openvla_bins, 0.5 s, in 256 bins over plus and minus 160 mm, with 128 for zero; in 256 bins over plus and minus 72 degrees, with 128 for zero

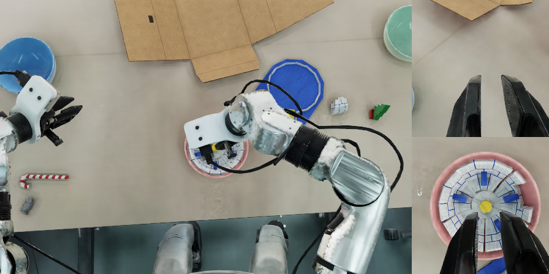R 23 9 744, -33 31 89, -29 -93 22, 20. L -245 -60 697, 52 -41 75, 74 65 -15, 19. Camera 826, 0 -22 -98

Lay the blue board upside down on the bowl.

207 93 153 130 127 193 124 128 128 128 128 128 128 62
